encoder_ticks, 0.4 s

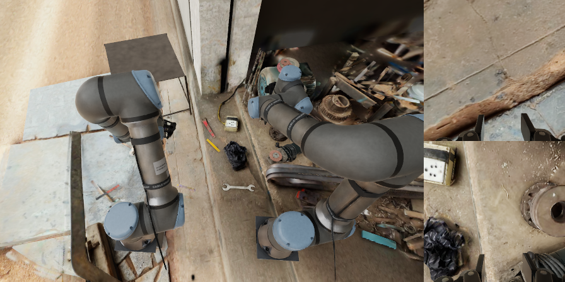R joints -75 -101 -114 -54 90 8, 518 -277 190, 0 0 -100, 12 -99 0, 45. L joints -73 -131 -121 -18 90 119, 519 293 -49, 0 -1 -100, -97 23 0, 43. Camera -121 -10 1073, 50 1 -87, 5 -100 2
1200,896,746,1428,3074,2139,45,1214,557,675,1842,3071,3407,43

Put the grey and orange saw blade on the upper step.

1200,896,746,1428,3074,2139,44,1464,512,607,1953,3074,3412,44
